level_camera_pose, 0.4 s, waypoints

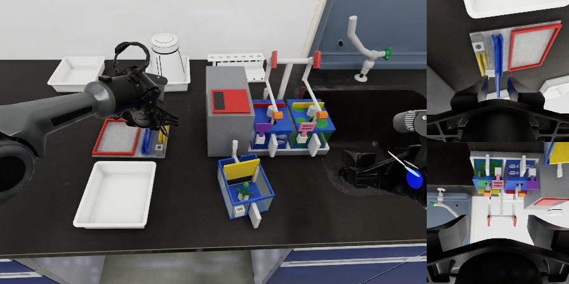R 280 327 258, -5 55 83, -100 1 -7, 84. L -166 473 471, -17 86 47, -98 -21 3, 31. Camera 604, 2 75 66, 100 -3 0
R570582314495555583400501493084 L458618368483586547402479503031

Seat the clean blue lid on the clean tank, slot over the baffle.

L457617370481585549403477500031
